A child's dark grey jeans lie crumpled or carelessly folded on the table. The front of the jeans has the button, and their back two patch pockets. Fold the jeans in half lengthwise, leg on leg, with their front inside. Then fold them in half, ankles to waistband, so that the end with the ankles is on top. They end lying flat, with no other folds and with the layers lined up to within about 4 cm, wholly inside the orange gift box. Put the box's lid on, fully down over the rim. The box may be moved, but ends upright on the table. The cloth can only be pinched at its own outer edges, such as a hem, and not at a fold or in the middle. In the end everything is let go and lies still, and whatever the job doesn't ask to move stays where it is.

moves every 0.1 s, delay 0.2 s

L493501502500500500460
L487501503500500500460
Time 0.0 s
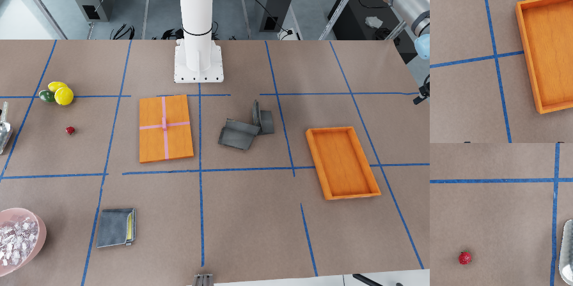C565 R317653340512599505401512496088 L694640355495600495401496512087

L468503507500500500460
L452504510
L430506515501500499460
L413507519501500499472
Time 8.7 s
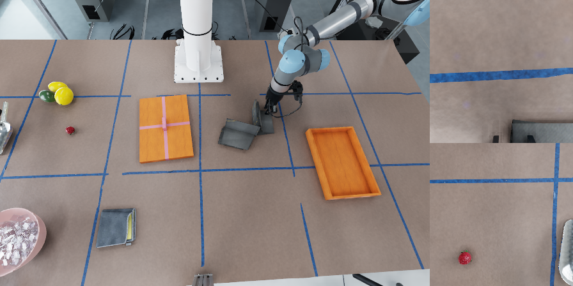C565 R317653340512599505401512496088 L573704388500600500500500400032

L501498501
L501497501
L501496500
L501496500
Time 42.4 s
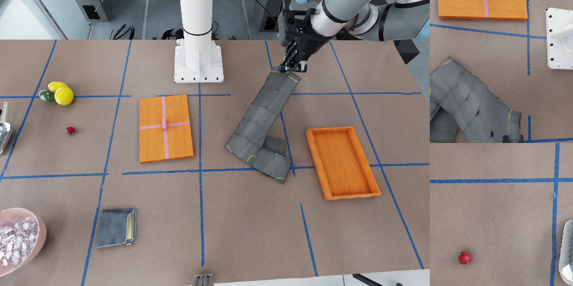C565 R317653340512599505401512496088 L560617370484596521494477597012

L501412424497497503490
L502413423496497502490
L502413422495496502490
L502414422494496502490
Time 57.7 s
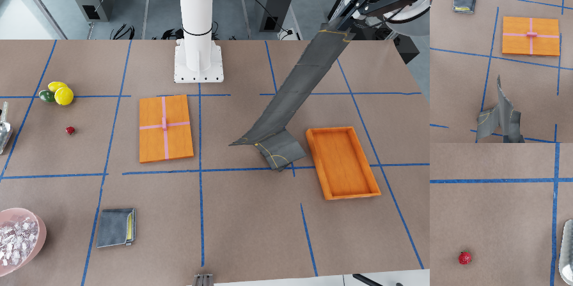C565 R317653340512599505401512496088 L561558337479598501482495598011

L501524537
L501530546
L501534552
L502538557501501500490
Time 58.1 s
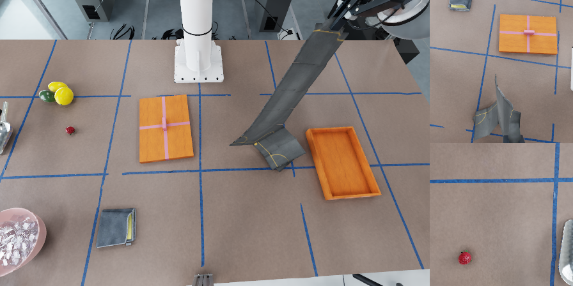C565 R317653340512599505401512496088 L561563344479598501482495598011

L503540560
L503543562503502500490
L504544564504502500490
L505545565505503500490
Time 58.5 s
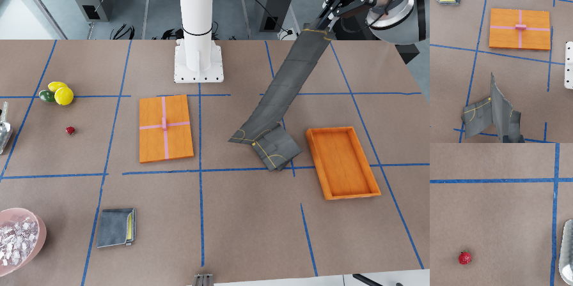C565 R317653340512599505401512496088 L561571357479598502482494598011

L505546566505503500490
L506549566506503500490
L506551566506504500490
L506555566506504499490
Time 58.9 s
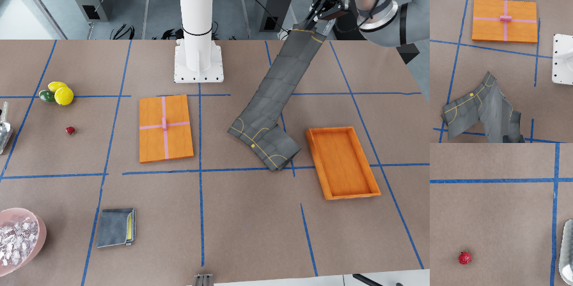C565 R317653340512599505401512496088 L562582372479598506484491598011

L507558566505504499490
L507562566505504499490
L507565566504504499490
L506567566504505498490
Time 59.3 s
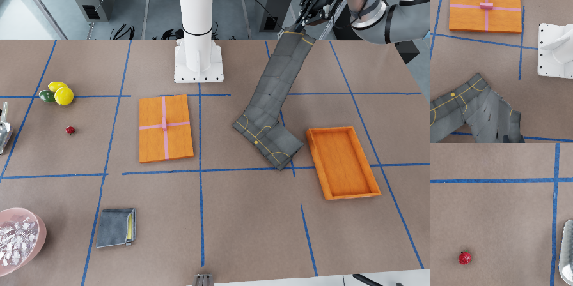C565 R317653340512599505401512496088 L564596388480597511487486598011

L506569566504505498490
L506571565503505498490
L506573564503505498490
L507576561502505497490
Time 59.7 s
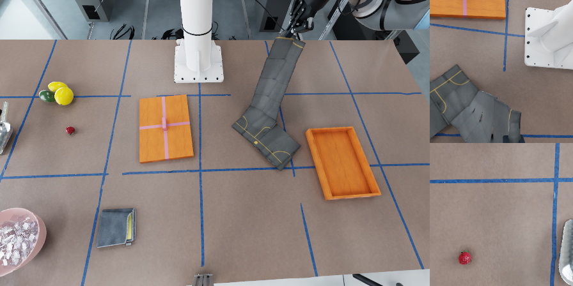C565 R317653340512599505401512496088 L566612403482597516491482598011

L507578560501505497490
L508582557499506496490
L508586554498506496490
L508589551496507495490
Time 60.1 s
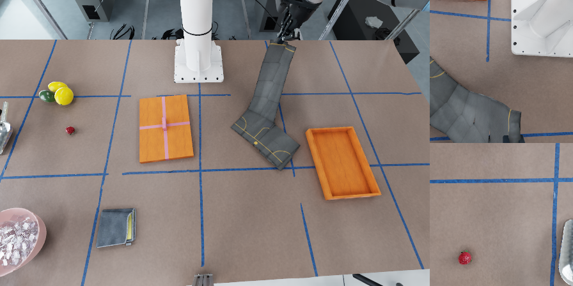C565 R317653340512599505401512496088 L567631418485597518495481598011

L508592549495507495490
L508593547492506494490
L508595545490506494490
L507594542489505494490
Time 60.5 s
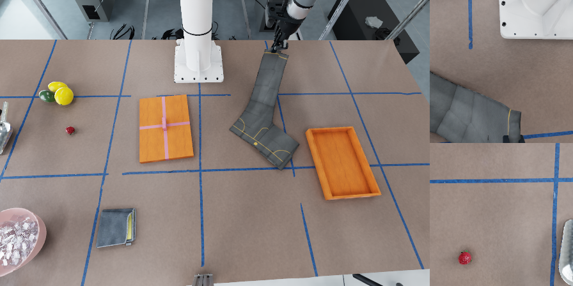C565 R317653340512599505401512496088 L569652430490598516499484599011

L507593538489505494490
L505586533489504495490
L504580529490503495490
L502567523492502497490
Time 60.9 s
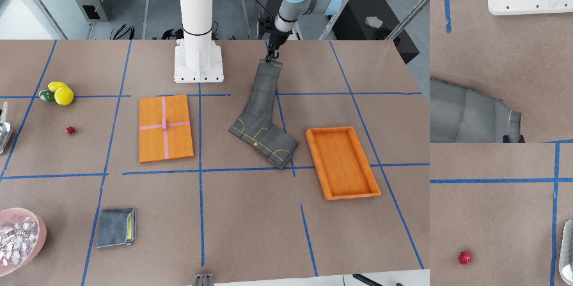C565 R317653340512599505401512496088 L571674440496600508503492600011

L500557518494501498490
L500542512497501499490
L499532508
L499520505
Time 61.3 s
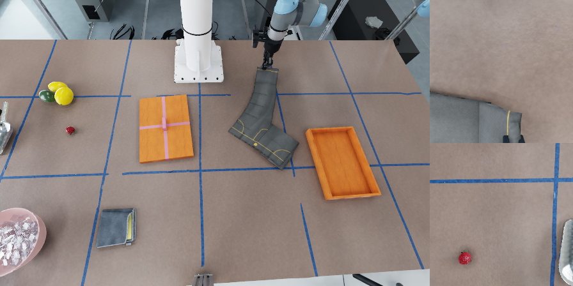C565 R317653340512599505401512496088 L572691446500600501505499600011

L499512503
L499506502
L499503501
hold
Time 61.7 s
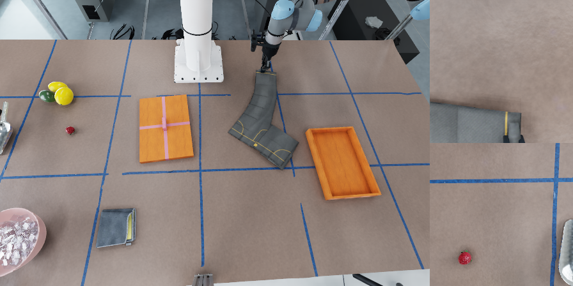C565 R317653340512599505401512496088 L572697447500600500505500600011

hold
hold
hold
hold
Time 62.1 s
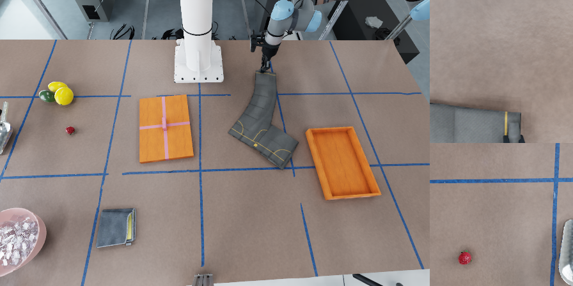C565 R317653340512599505401512496088 L571698448500600500506500600011

hold
hold
hold
hold
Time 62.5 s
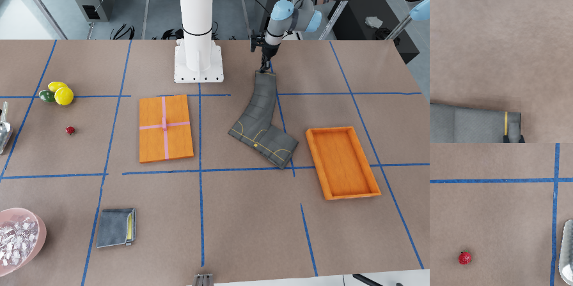C565 R317653340512599505401512496088 L571698448500600500505500600011

L500499500500500500521
L500498500500500500521
L500491500500500500521
L500485500500500500521
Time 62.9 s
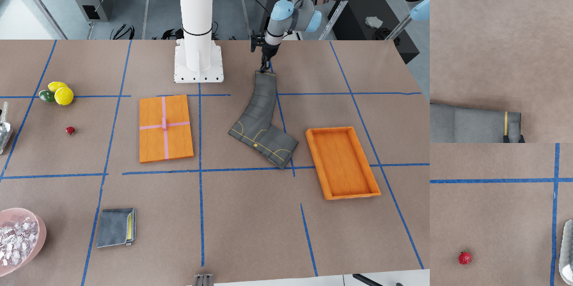C565 R317653340512599505401512496088 L571698448500600500505500600011

L500469499500499500512
L500456498
L496447488500495500500
L492442479500492500500
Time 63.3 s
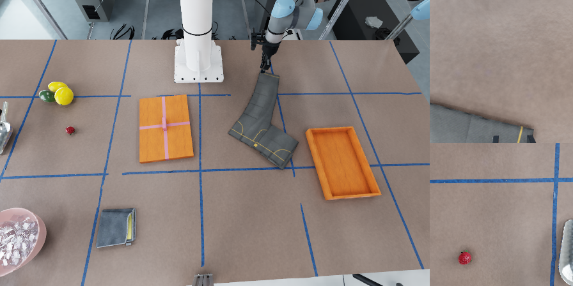C565 R317653340512599505401512496088 L571694448500600500505500600033

L483452461500485499500
L477463445499479499500
L468479429499473500500
L462491416499468500500
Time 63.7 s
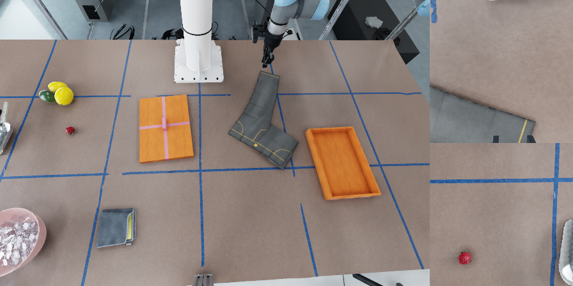C565 R317653340512599505401512496088 L569682443500600500499500600033

L458500408500465500500
L457506402500463500500
L455509400500462500500
L455510398500461500500
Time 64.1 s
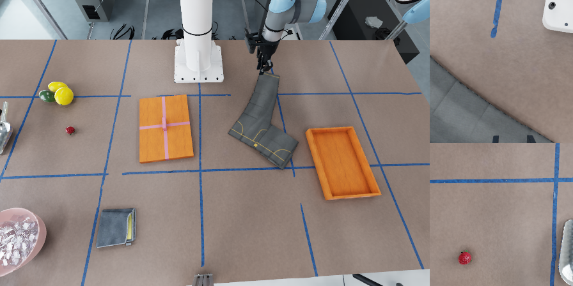C565 R317653340512599505401512496088 L560679425500600500475500597033

L454511398500462500500
L455512398500462500500
L455516399500465500500
L456520401500468500500
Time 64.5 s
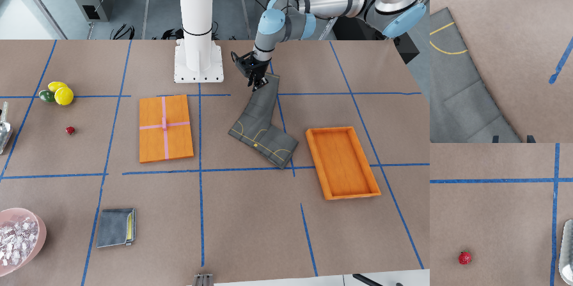C565 R317653340512599505401512496088 L550681401500600500446500584032

L461524411500474500500
L465526420500479500500
L473523437500486500500
L479520452500490500500
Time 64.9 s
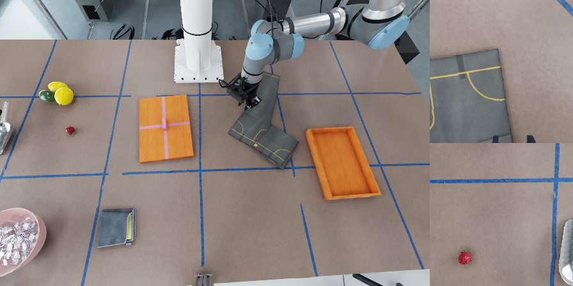C565 R317653340512599505401512496088 L539686379500600500425500566032

L487513468500494500500
L492508481500497500500
L496504489
L499502494
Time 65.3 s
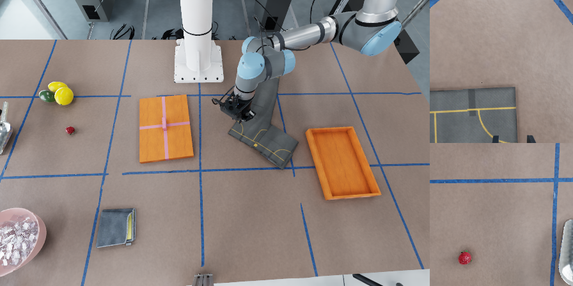C565 R317653340512599505401512496088 L533691366500600500419500559032

L500501496
L500501497
hold
hold
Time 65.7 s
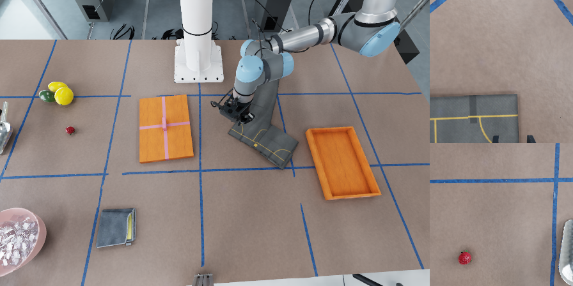C565 R317653340512599505401512496088 L533692364500600500419500558032

hold
hold
hold
hold
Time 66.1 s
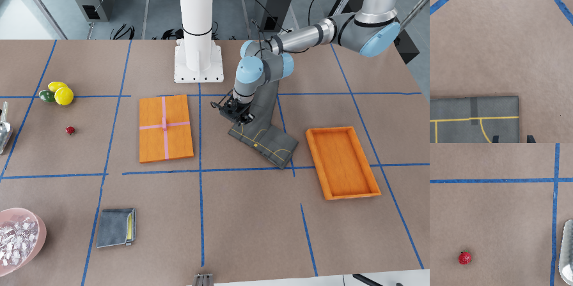C565 R317653340512599505401512496088 L533692364500600500419500558032

L500504501499499499500
L500509501498499498500
L500520501497498496500
L500529502496498495500
L500532502497498495500
L499531502497498496500
L499525502498499497500
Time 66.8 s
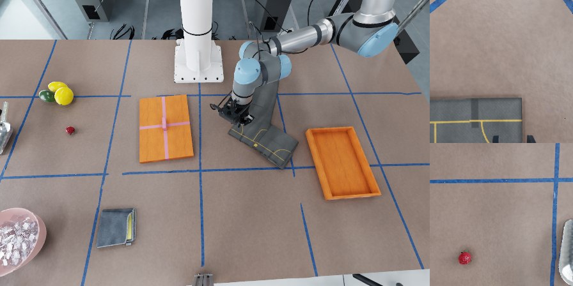C565 R317653340512599505401512496088 L533696364503600498418504557032

L499519502
L499513502
L499508502
L499505502
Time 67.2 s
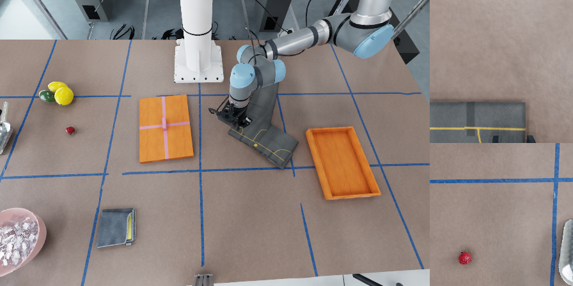C565 R317653340512599505401512496088 L533702364506600496417507556032

L499503502
L499502502
L499501502
hold
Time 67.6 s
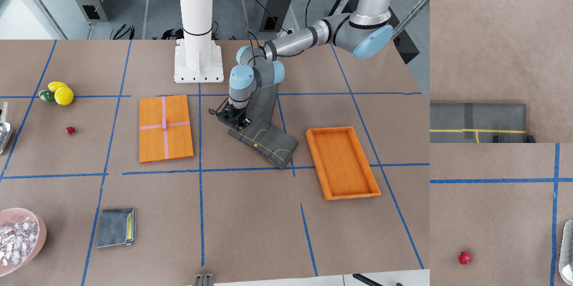C565 R317653340512599505401512496088 L533703364506600496417508556032

hold
hold
L500500500
L500500499
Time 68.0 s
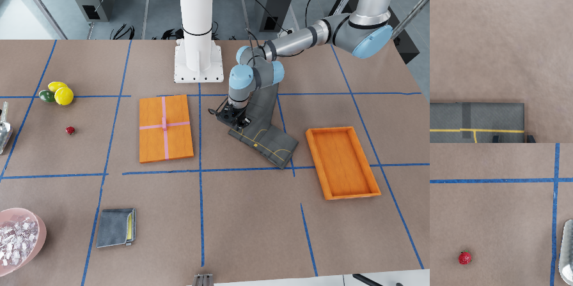C565 R317653340512599505401512496088 L533704364506600496417507556032

L501500499
L501500499
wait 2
L501502499
L501503499
L501503499
L501504500
L500504500
L500504500
L500504500
L500504500
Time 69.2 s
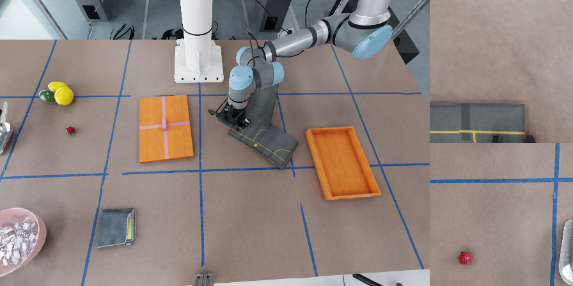C565 R317653340512599505401512496088 L533705364506600496418507556032

L500500500
L500500500
L501499501
L501498501
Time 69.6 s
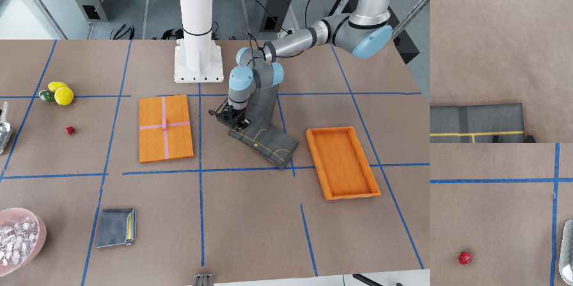C565 R317653340512599505401512496088 L533705364506600496417507556032

L501497501
L500496500
L500497500
L500497500
L500498500500500500468
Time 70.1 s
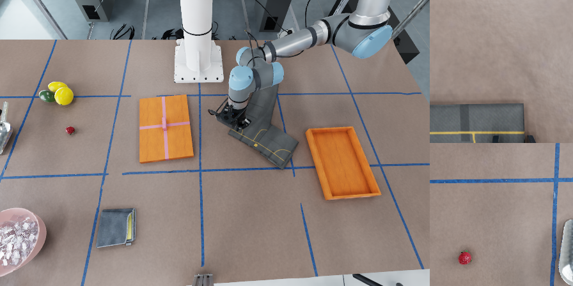C565 R317653340512599505401512496088 L533705364506600496417507556032

L500498499500500500468
L500499499500500500468
L500499499
L499499500500500500481
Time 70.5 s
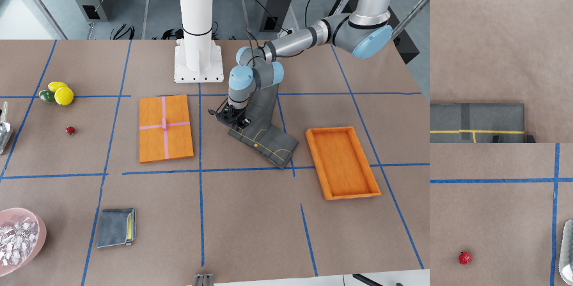C565 R317653340512599505401512496088 L533704364506600496418507556026

L499499500500500500488
L499499500500500500488
L499500500500500500488
hold
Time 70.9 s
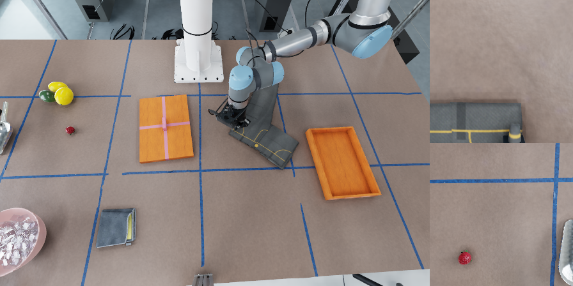C565 R317653340512599505401512496088 L533704364506600496418507556012

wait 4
L501496500501500502490
L502491500502500503490
L503477499504500506490
L504464498506500509490
L507448496509500513490
L510436494511500516490
L516429490512500518490
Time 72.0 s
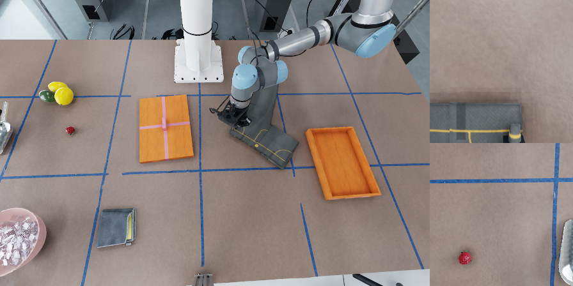C565 R317653340512599505401512496088 L533700364502600499417502556012

L521425487513500520490
L529426481513500520490
L536429477513500520490
L544436471513500521490
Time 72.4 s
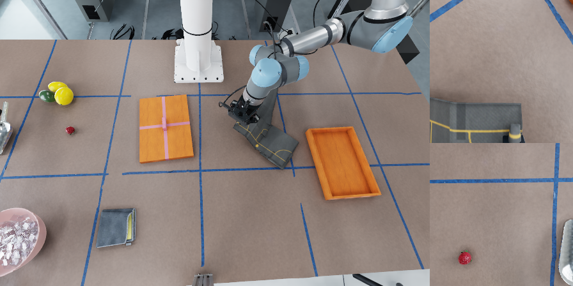C565 R317653340512599505401512496088 L536684361488599509418485555012

L550443467513500521490
L556454463513500521490
L561464460514500521490
L565476458514500521490
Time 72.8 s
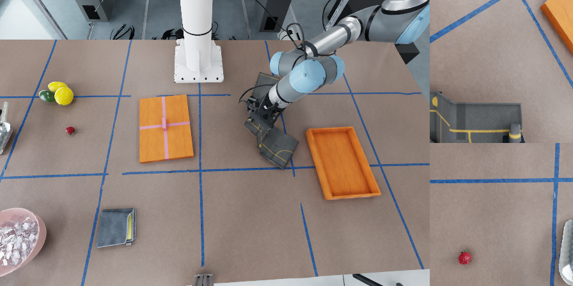C565 R317653340512599505401512496088 L546669355471594519422465552012

L568487456514500521490
L568500456513500520490
L568510456513500519490
L565522457512500518490
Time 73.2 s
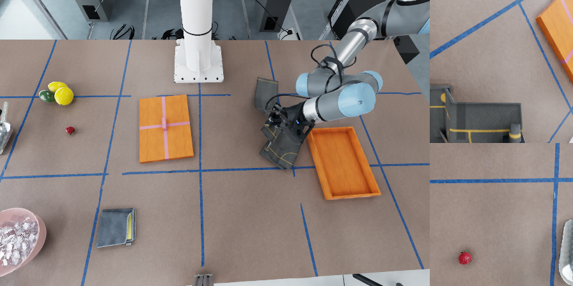C565 R317653340512599505401512496088 L560662345456585530430447547012

L562531459511500518490
L557542462510500515490
L553549466508500513490
L545551473506500510490
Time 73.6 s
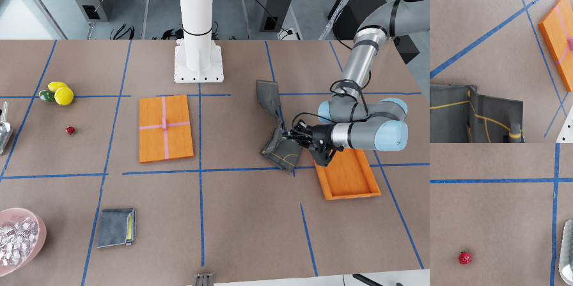C565 R317653340512599505401512496088 L576667334444573538439432541012

L538550478504500507490
L528542484503500505490
L520533489501499503490
L512522493
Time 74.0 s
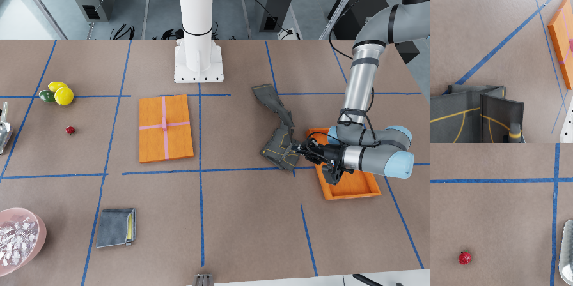C565 R317653340512599505401512496088 L587680327438566543445425537012

L506513497
L502507499
L500504501
L499502501
